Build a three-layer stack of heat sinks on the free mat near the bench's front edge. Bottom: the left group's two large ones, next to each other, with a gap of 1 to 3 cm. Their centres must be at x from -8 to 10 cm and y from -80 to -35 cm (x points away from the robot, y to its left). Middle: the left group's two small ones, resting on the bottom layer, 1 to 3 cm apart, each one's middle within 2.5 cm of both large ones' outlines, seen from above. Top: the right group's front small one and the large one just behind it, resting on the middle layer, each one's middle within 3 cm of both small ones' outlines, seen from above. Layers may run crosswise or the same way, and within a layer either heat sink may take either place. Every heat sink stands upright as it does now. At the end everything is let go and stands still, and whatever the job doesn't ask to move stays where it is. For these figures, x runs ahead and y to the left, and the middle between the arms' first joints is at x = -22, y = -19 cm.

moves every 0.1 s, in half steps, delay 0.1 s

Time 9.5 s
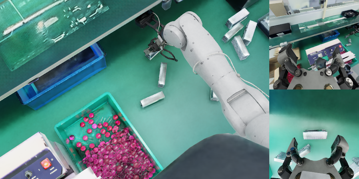C572 R520752382471591530571499570119e578688295 L391640221475526593597500526121e454684144

R505554493
R503550495
R502538497
R501522498
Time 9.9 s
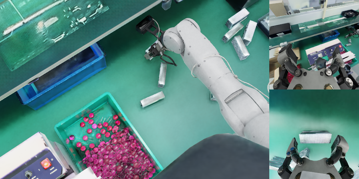C572 R521761381471591529570500571119e577688295 L391640221475526593597500526121e454684144

R501512498
R498504499500498500462
R500504500500498500462
R500502500499500502473
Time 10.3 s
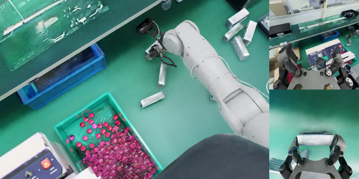C572 R521763381471591529570499572108e577688295 L391640221475526593597500526121e454684144

R500502500499502502474
R501488498500500500474
R502474497500500500474
R517448490500496500490
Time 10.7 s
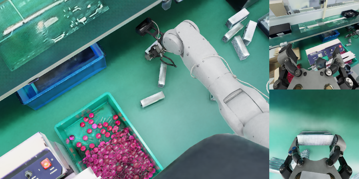C572 R521761380471591528569500572108e579689295 L391640221475526593597500526121e454684144

R535432485502494501490
R567434467502486501490
R593446448503480500490
R619472439502476497490
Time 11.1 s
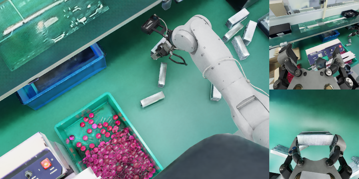C572 R528750374467591525563501577108e588692290 L391640221475526593597500526121e454684144

R624490431501472498490
R631502429501472496490
R632504427501474496490e636466447
R630502427502474497490e634450445
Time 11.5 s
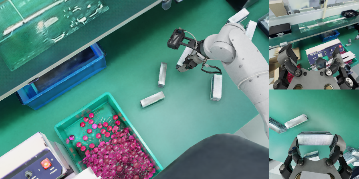C572 R550747361462591519547501588108e611692280 L391640221475526593597500526121e454684144

R634504425502472494490
R629504425499472494490
R627502424498472496490
R613502433500476497490e579432448
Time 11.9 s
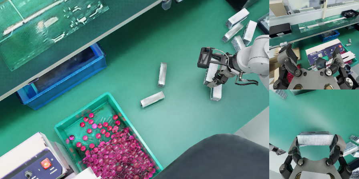C572 R574747346460591511527500596108e633683268 L391640221475526593597500526121e454684144

R602502439500478497490e564434455
R572502458499484494490
R545502475500492497490
R515504489e520468502
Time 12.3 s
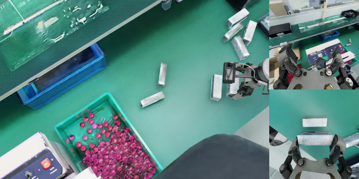C572 R591748336459591506514500599108e643673261 L391640221475526593597500526121e454684144

R506514495e518468513
R507520497
R504522498
R502512501e507482515
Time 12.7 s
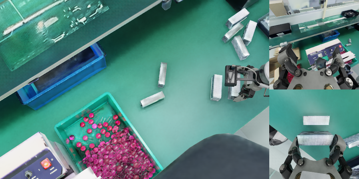C572 R592751335459591506513500599108e645669261 L391640221475526593597500526121e454684144

Re508480513
hold
hold
hold
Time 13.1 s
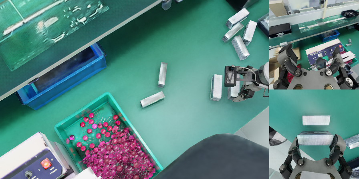C572 R592751335459591506513500599108e646667263 L391640221475526593597500526121e454684144

hold
R500512503
R500524503500502500490
R499536504e502484526
R499542504500502500490e503478534
R507540500
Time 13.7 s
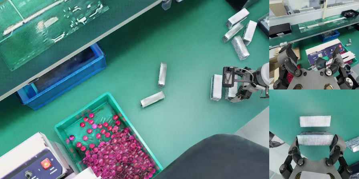C572 R591757336458591507515500599108e646667265 L391640221475526593597500526121e454684144

R503534500
R498518503e502482526
R499508502e505470528
R506504499500498497514
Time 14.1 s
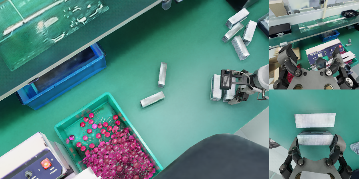C572 R592762336459591507515500599108e646665269 L391640221475526593597500526121e454684144

R504504498500500497513
R500502500500500500511
Re503476520
R498486499e508464520
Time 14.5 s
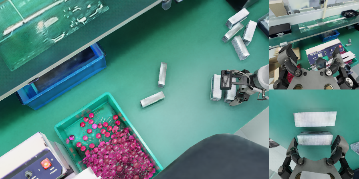C572 R592763336459591507515500599119e646662272 L391640221475526593597500526121e454684144

R504474498
R480454498500508500500
R462442495500514500500
R420450488500524503500
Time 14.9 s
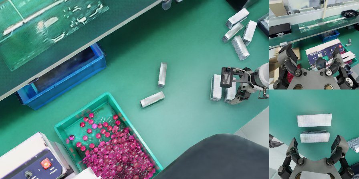C572 R591756336461592507519500598119e648657273 L391640221475526593597500526121e454684144

R396468485500534503500
R371484478499540504500
R363492479500542503500
R357494477499542504500
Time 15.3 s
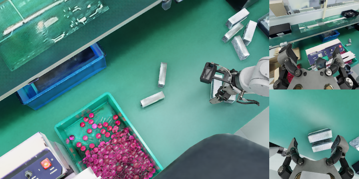C572 R572752334466592518545499589119e645662273 L391640221475526593597500526121e454684144

R353492482501540506500
R351492483501542506500
R346490482501544508500
R347490480501544508500
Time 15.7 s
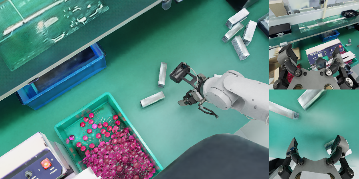C572 R547752331474592529571497571119e632679277 L391640221475526593597500526121e454684144

R351494478500542507500
R372496480498534506500
R391496484499528504500
R433496492500518503500e424530490
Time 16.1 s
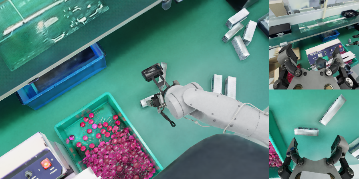C572 R523751328482592536588499548119e609694278 L391640221475526593597500526121e454684144

R460498491500508503500e455522480
R486502495
R498504496
hold
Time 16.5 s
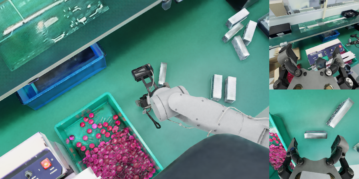C572 R515750327483591537590500543119e600698276 L391640221475526593597500526121e454684144

R503502500
R503504500
hold
hold
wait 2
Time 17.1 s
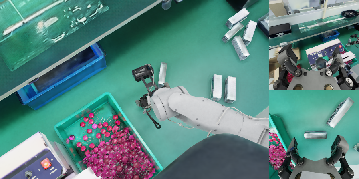C572 R516751327483591537591500542119e600698276 L391640221475526593597500526121e454684144

R502514501
R503528502500502500500
R503544500
R500550500e482518460
R501546498e480518459
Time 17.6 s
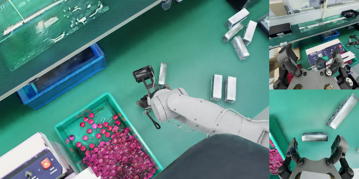C572 R516757328483591538591499542119e599699274 L391640221475526593597500526121e454684144

R499538494
R498524496
R498512499
R498504499499502502460e488508482
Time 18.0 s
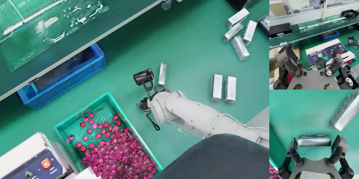C572 R517763327484591538591499541119e597701269 L391640221475526593597500526121e454684144

R498502499499502502460e488508479
R498502496497502500471
R498502496498500499473
R506488499498500499473
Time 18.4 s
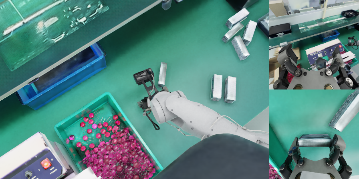C572 R516763328484591538592500540107e596702266 L391640221475526593597500526121e454684144

R513476499500502500473
R544446514502510501490e529496491
R573426522502516501490e542494488
R602422533502524501490
